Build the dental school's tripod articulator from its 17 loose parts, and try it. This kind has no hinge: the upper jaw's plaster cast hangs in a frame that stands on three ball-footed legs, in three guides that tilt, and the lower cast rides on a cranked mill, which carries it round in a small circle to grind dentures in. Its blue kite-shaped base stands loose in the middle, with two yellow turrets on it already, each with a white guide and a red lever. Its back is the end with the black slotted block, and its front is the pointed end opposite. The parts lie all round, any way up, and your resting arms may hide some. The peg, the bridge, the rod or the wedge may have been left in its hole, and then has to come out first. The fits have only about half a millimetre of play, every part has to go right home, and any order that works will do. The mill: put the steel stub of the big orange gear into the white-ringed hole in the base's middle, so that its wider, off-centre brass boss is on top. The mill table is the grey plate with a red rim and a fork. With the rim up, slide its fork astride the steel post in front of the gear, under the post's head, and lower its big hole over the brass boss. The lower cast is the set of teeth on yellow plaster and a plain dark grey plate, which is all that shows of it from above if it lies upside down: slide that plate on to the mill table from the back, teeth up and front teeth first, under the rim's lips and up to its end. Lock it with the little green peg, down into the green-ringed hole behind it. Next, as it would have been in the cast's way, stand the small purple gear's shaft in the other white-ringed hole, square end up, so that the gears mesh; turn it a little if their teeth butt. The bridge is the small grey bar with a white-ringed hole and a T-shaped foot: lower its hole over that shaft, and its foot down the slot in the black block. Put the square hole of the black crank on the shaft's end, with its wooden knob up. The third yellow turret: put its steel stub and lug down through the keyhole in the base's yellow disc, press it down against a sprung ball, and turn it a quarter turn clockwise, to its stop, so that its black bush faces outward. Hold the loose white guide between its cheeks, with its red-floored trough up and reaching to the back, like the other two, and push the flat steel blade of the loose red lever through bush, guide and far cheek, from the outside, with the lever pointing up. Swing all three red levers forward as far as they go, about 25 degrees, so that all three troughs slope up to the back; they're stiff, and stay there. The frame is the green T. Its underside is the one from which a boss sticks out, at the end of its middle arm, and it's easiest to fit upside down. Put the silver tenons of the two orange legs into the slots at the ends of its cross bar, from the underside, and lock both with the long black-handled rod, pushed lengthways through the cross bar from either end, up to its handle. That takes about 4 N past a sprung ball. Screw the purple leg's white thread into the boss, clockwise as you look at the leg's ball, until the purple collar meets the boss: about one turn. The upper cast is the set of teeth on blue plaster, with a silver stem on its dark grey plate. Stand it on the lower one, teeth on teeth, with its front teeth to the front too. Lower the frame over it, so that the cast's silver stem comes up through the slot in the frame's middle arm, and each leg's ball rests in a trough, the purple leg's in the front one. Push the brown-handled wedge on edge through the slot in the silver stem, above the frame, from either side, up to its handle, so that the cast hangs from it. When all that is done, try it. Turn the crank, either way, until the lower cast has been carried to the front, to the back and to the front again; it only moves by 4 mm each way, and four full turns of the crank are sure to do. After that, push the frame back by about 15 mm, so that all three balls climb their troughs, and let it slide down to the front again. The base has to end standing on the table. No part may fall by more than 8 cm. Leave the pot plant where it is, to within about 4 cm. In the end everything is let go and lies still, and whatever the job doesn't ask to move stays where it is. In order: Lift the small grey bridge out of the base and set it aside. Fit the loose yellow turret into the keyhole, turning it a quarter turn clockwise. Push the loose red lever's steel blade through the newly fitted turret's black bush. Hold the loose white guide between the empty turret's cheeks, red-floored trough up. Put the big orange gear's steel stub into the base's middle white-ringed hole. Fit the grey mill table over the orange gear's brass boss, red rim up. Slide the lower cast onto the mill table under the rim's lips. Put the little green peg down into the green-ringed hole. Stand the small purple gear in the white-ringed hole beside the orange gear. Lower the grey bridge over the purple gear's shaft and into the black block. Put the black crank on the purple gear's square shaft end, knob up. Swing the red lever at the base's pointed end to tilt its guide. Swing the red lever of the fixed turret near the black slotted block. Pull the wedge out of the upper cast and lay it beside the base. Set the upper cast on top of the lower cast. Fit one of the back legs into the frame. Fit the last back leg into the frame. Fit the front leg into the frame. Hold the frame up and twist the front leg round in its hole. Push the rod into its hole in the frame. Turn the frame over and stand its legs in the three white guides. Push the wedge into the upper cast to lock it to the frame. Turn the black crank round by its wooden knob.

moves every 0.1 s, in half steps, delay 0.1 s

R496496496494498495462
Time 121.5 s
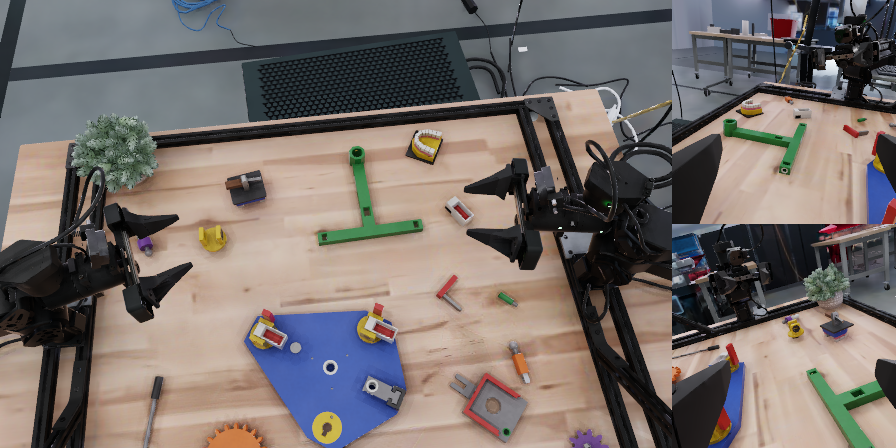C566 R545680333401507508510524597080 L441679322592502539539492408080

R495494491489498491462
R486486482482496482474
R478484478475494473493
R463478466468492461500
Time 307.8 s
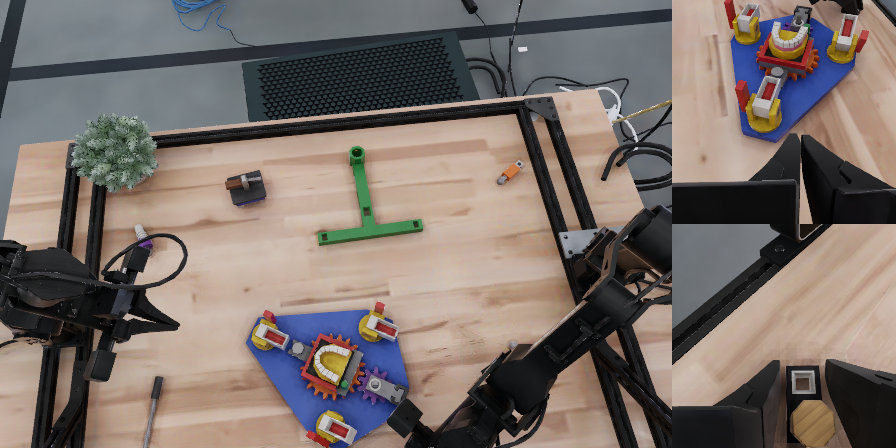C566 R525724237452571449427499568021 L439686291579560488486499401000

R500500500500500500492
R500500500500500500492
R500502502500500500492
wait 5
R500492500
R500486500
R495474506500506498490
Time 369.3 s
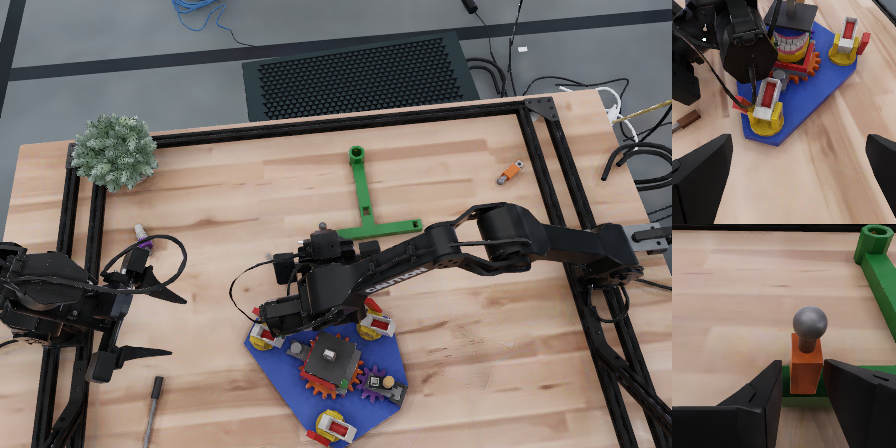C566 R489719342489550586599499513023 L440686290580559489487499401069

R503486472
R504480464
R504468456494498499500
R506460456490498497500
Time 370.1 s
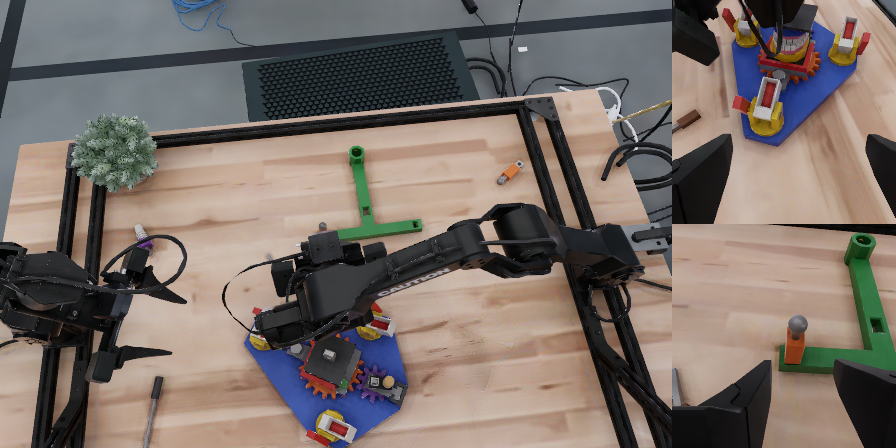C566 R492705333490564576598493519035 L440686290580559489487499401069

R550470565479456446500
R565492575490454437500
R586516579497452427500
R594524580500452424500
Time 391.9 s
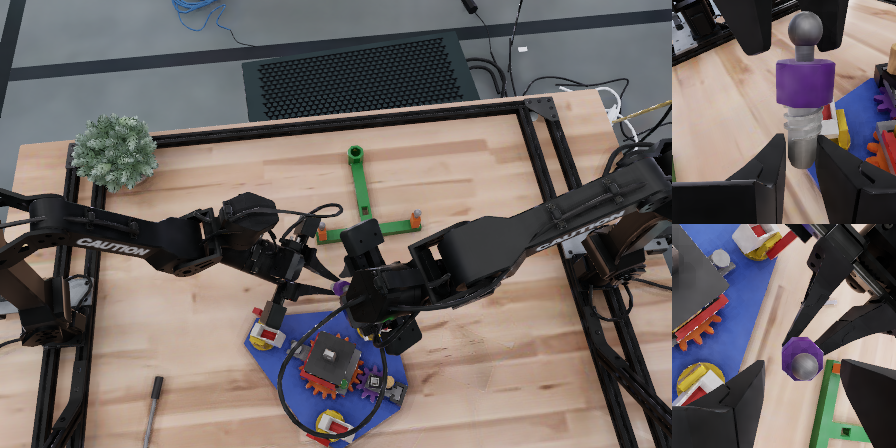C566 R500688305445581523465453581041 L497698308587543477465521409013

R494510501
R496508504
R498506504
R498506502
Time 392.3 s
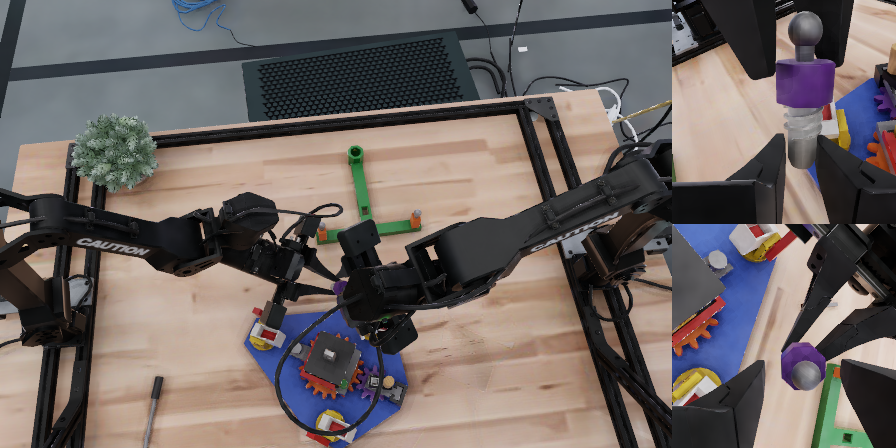C566 R499689305445580523465453581041 L497698308587543477465521409014

R496508502
R494510503
R494510501
R496508502
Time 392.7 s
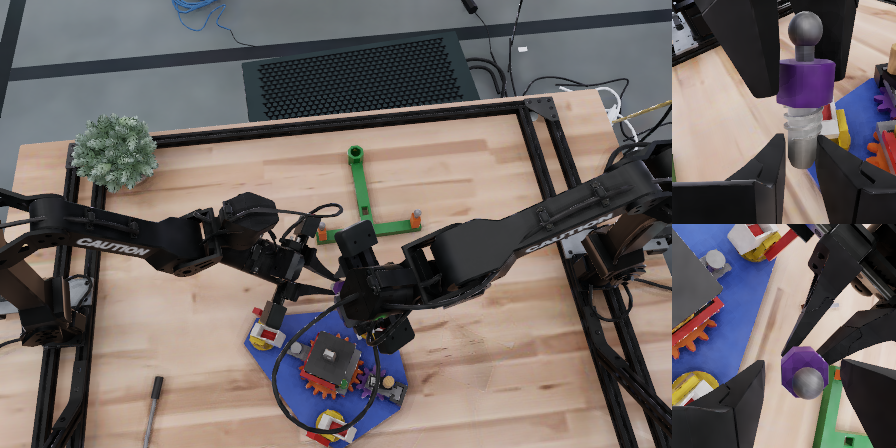C566 R498691306445580523465453581041 L497698308587543477465521409014

R496506502
R496508502
R496506502
R498504502
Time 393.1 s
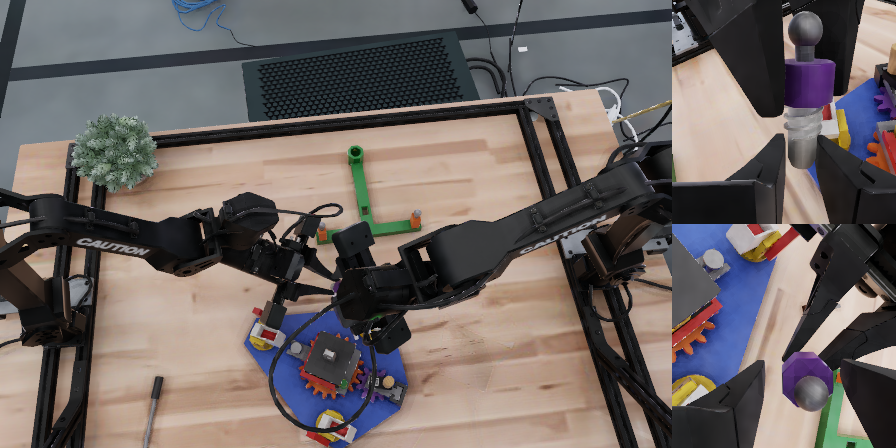C566 R497692306445580523465453581041 L497698308587543477465522409014

R500502502500500500472
R500502500500500500472
R500502500500500500482
R500502500500500500491
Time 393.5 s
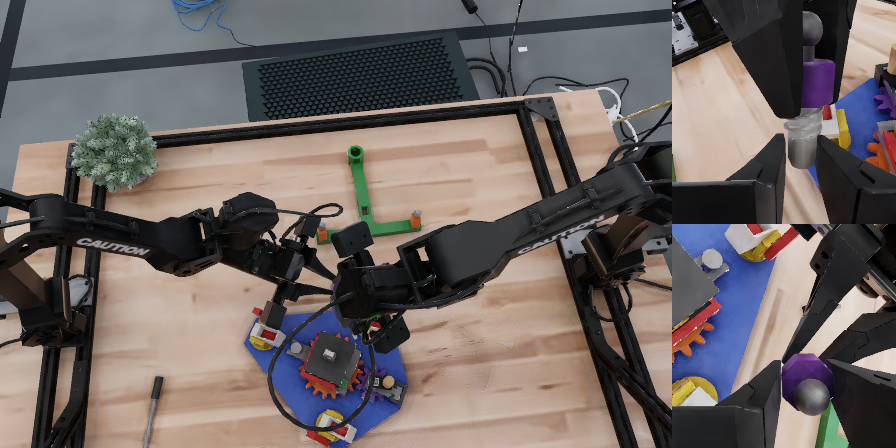C566 R497693306444580523465453581024 L497698308587543477465521409013

R500500500500500500491
R500500500500500500491
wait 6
L500500500500500500514
L500498500500500498510
L500500500500500500508
hold
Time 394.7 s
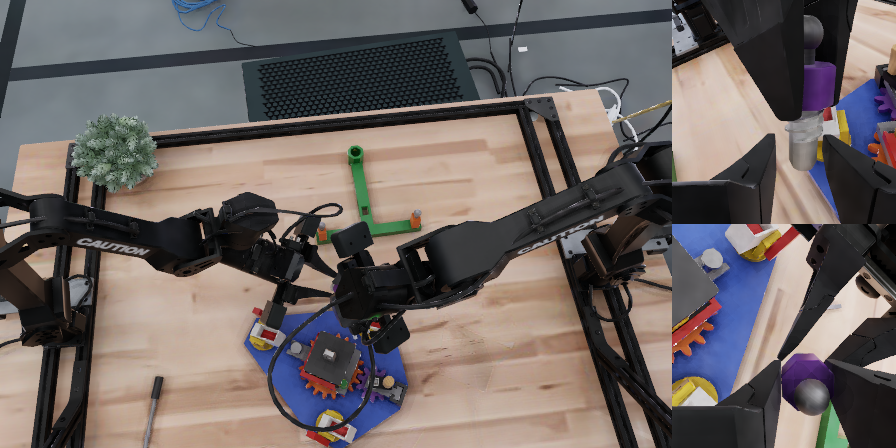C566 R497693306445580523465453581024 L497698308587543477465522409023

hold
hold
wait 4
L494496501
L485492505
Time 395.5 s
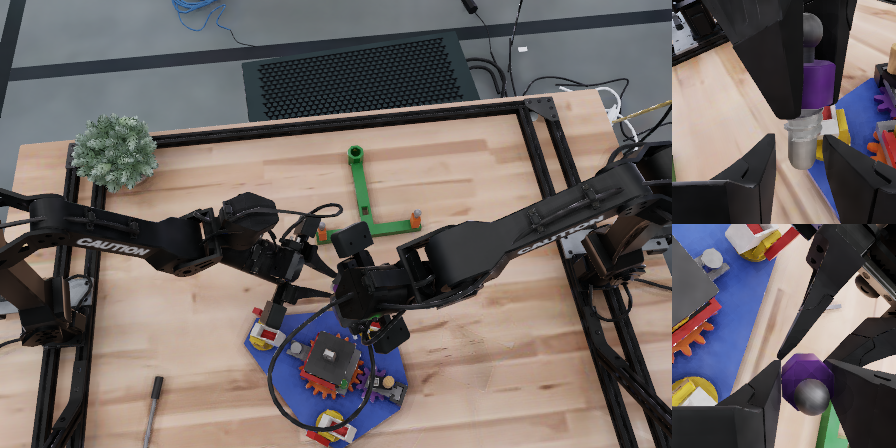C566 R497693306445580523465453581024 L497698308587543477465522409023

R501500512496508500490 L467482513500498500500
R502502522494514499490 L454474517500496500500
R503502547486530499490 L433460529498484502500
R504502563482540498490 L420450538494474501500
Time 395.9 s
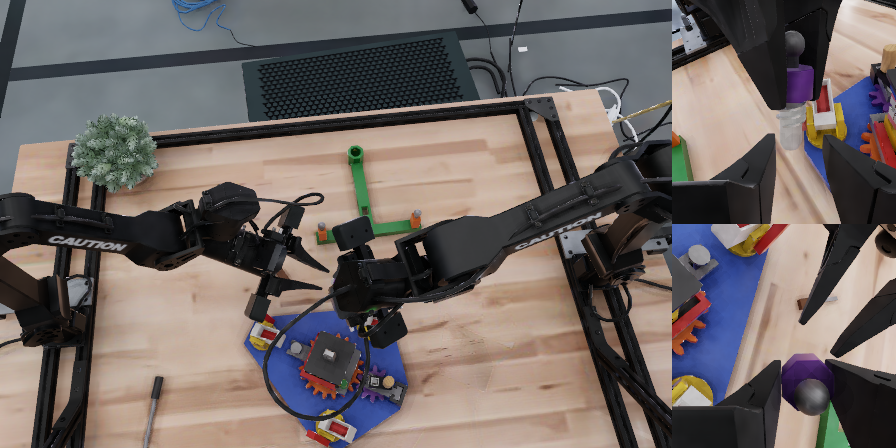C566 R497693309447581524471456585024 L490693311588543479468522408023

R510502581478554500490 L401446546490462499500
R515504588474560499490 L390446551488452499500
R521504591474564499490 L376460550488446497500
R525504591476566500490 L370472549486442495500
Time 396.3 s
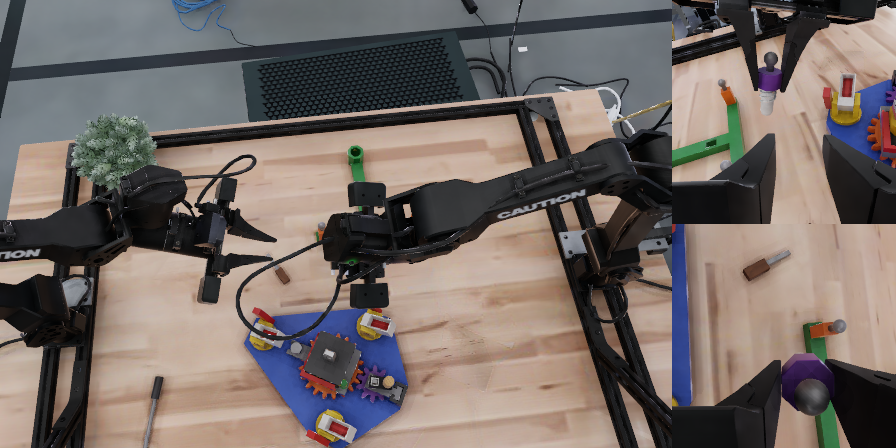C566 R499694326458586530505470595024 L470682320591541501494516402023

R521506587478566502490 L367496545485440490500
R517506588478566502490 L365510541485438488500
R507510591478566504490 L382526536487442489500
R499512592479566504490 L400532532489448487500
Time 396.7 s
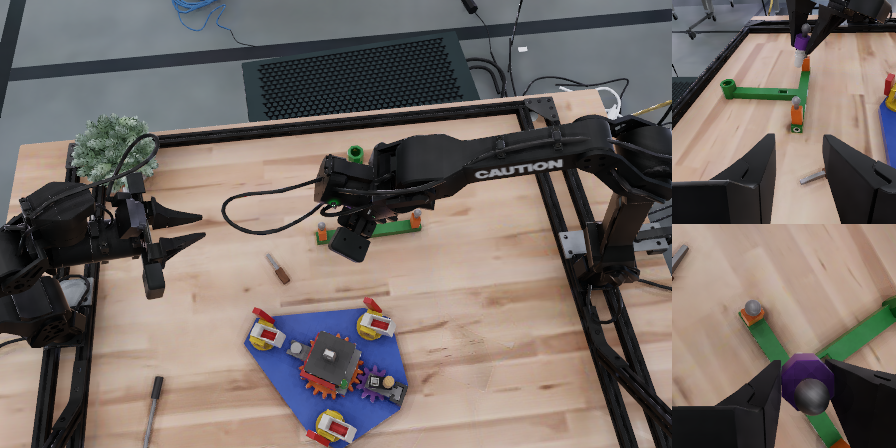C566 R502695344472590533548484586024 L444680329586536535535506407023

R494520596481568504490 L433526523493464489500
R494524600481568504490 L456522516495476491500
R502528601483566504490 L481508506498490496500
R506530599483566504490 L494504501
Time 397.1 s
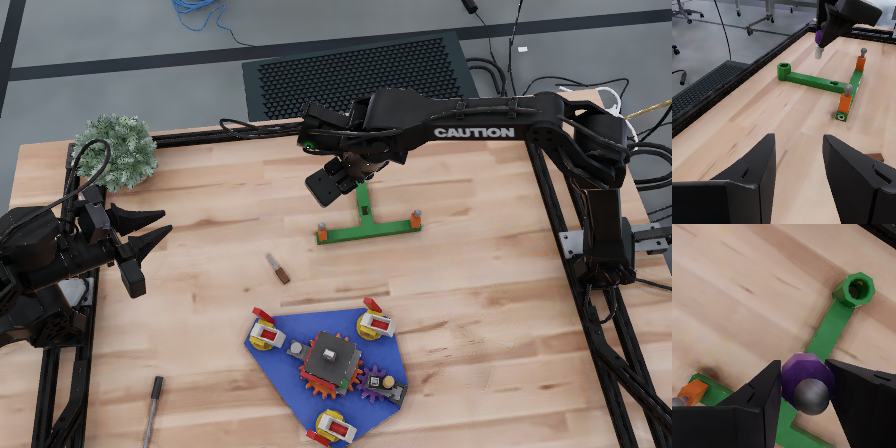C566 R501700364486594531583494556024 L431684333579532553556500417023

R511530590486560503490
R512526578488554503490
R511518553494538501490
R509512535496524502490
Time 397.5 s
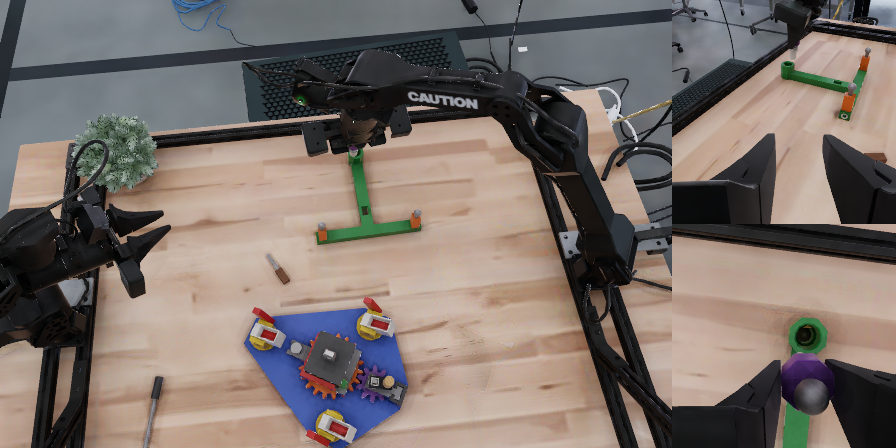C566 R504706382496596526598499519024 L431684333578532554557499418023

R503506514498510502490
R502500504
hold
hold
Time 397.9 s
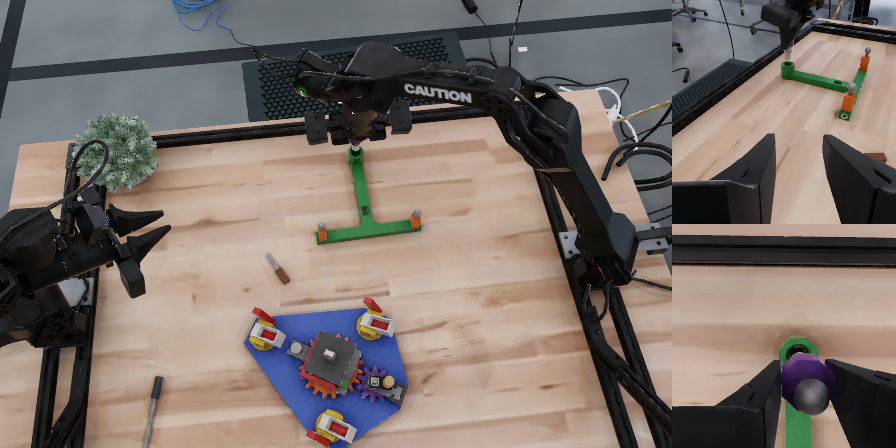C566 R505707385498597525599499511024 L431684333578532554557499418023

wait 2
R500500502
R500502502
R500506502
R500510500
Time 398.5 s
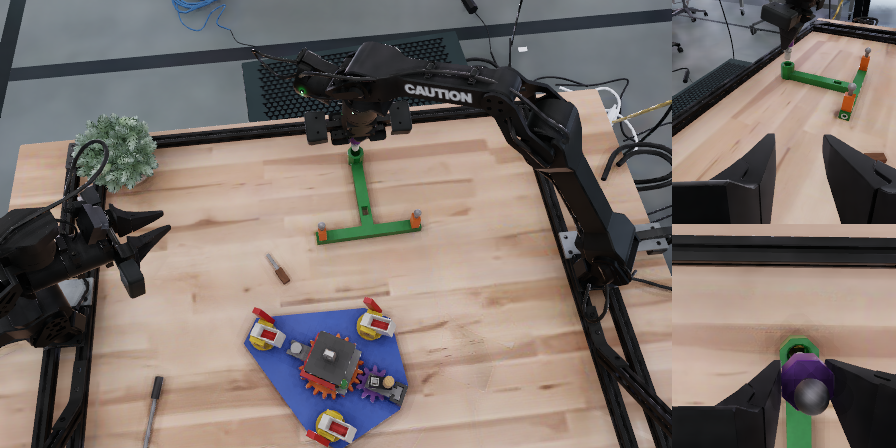C566 R504707385497597525599500511024 L431684333578532554557499418023

R500512500498500498490
R500512500
R500510500
R500510500
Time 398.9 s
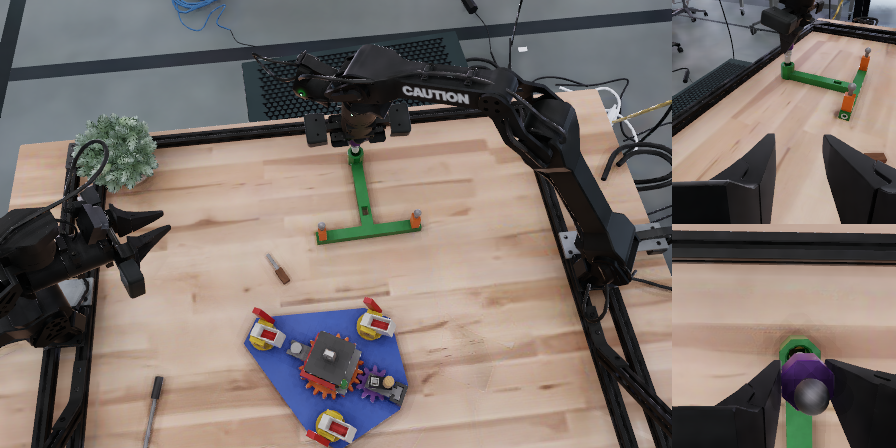C566 R504709385498597525599499511024 L431684333578532554557499418023

R500512500
R500508500
R500510500
R500510500
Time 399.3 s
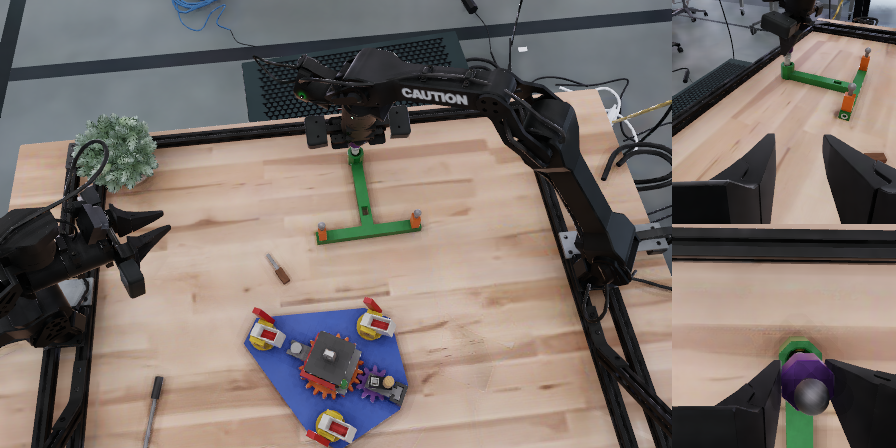C566 R504710385498597525599499511024 L431684333578532554557499418023

R500512500
R500510500
R500508500
R502508500
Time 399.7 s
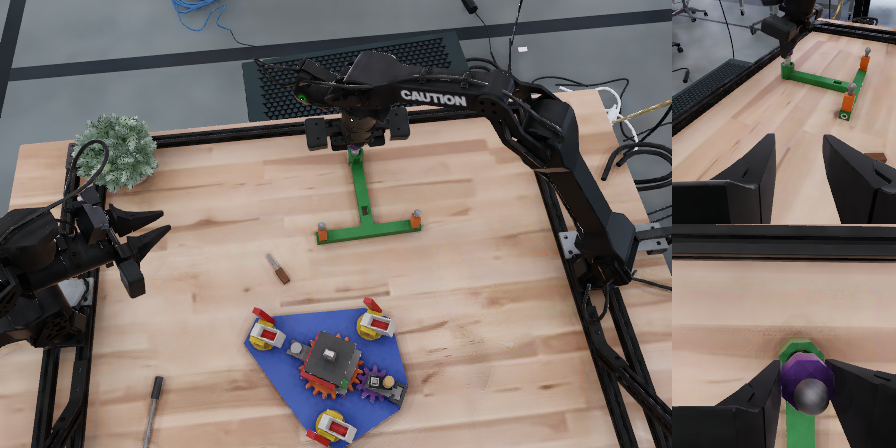C566 R504712385498597525599499511024 L431684333578532554557499418023

R500510498
R500512498
R498512500
R500508500
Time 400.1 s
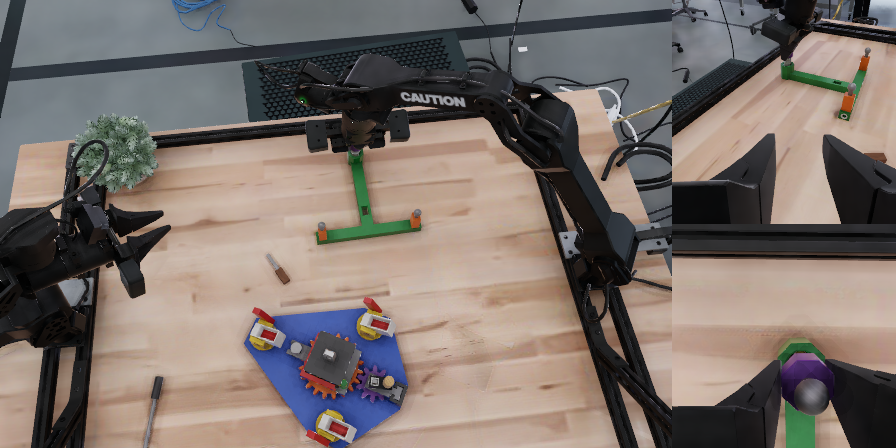C566 R505714385498597525599499511024 L431684333578532554557499418023

R500508500
R500510498
R500510500
R500508500
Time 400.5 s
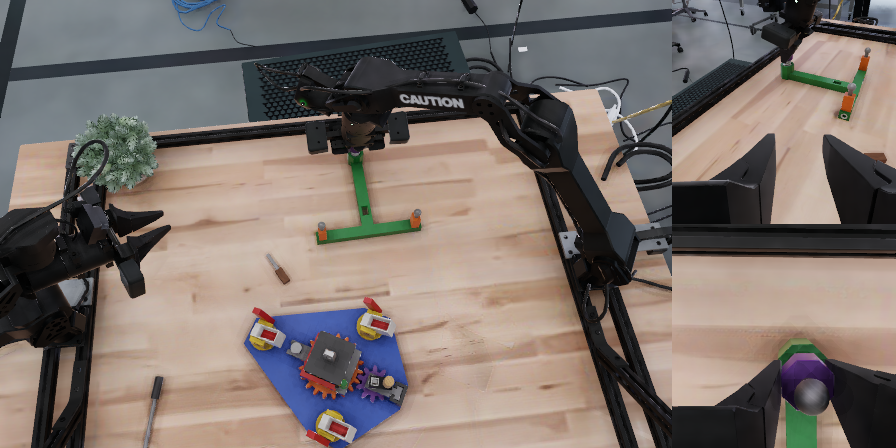C566 R504715385498597525599499511024 L431684333578532554557499418023

R500508500
R500506500
R502504500
R502504500
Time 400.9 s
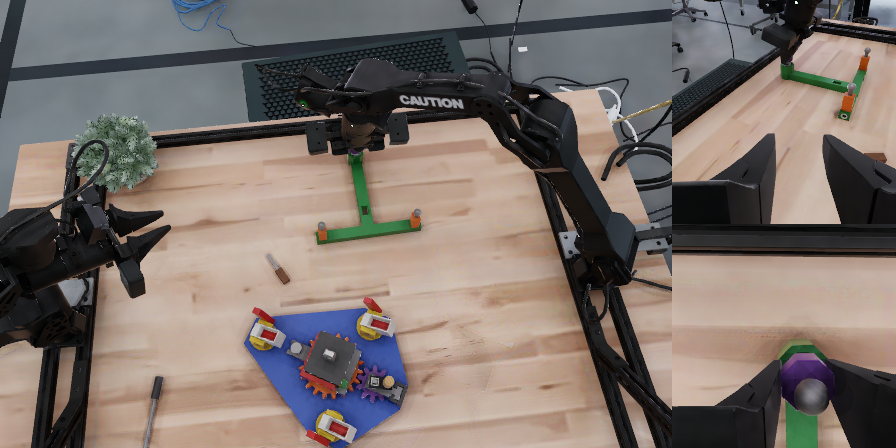C566 R504716385498597525599499511024 L431684333578532554557499418023

R500506498
R500506498
R500504498
R502504500
R502504500
R500504500500500500514
R500504498500500498511
R500502500500500498507
hold
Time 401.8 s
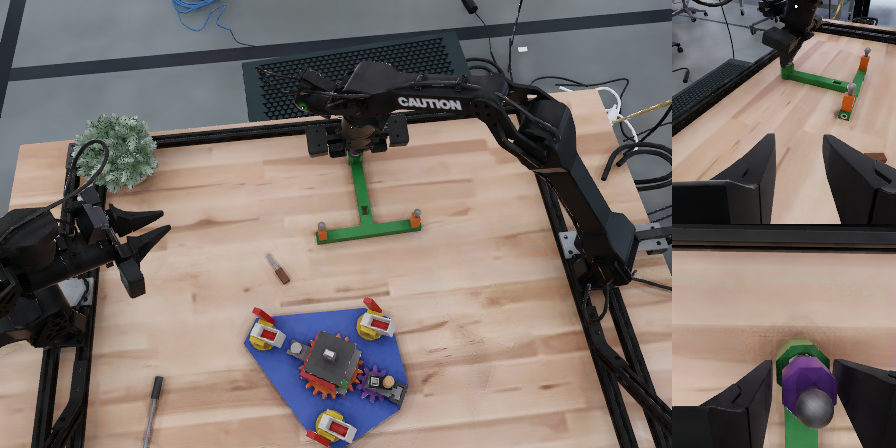C566 R505717385499597525599498511033 L431684333578532554557499418023

hold
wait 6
R500494498
R500484496
R503468492
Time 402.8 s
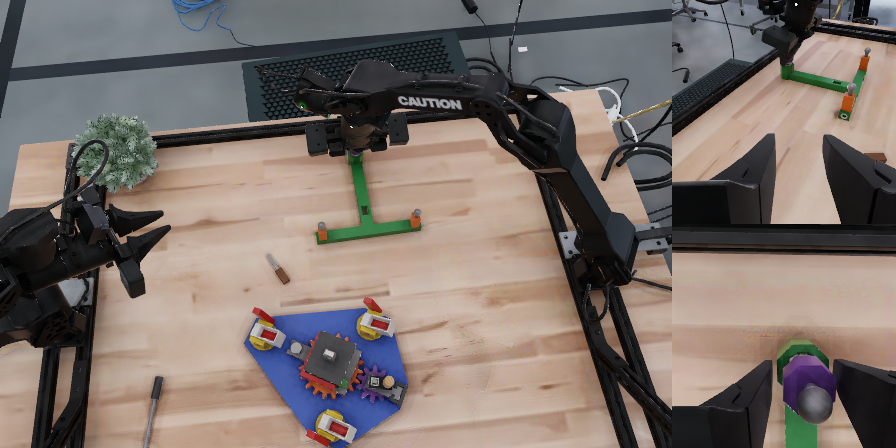C566 R505716385499597525599498511033 L431684333578532554557499418023

R501454488
R500450476502502500500
R500454464506502499500
R496480439519500496507
